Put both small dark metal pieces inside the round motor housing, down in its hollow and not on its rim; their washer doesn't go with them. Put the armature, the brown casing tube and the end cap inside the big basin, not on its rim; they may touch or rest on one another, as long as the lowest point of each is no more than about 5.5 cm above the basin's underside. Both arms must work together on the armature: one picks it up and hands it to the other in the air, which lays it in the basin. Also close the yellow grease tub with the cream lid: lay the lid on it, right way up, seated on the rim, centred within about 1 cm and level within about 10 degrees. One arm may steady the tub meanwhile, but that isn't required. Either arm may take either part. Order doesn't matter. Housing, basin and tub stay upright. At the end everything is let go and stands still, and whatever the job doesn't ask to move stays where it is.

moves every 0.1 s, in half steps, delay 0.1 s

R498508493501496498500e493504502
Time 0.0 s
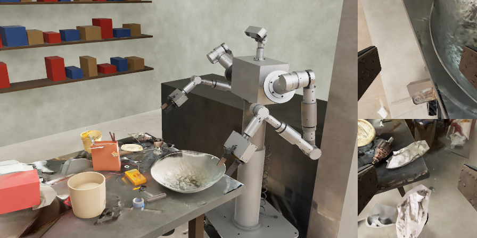C520 R472684793426562475467498594078e612660840 L547684583446582481466499594078e658677616

R493526474502488494500e471518502 L504504495
R489548443503476491500e443534505 L505504493
R486564416504462489500e418546504 L504502495
R484570392507450486500e389554500 L503502497
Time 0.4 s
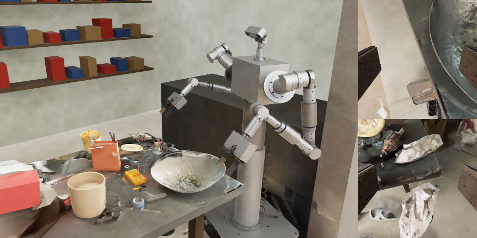C520 R471692784433566466454499589078e603665841 L547684583446582481466499594078e658677616

R483566377507442486500e364556493 L503502497
R483556366508434490500e350550486
R484542369509430493500e341538476
R488524376508428495500e335526468
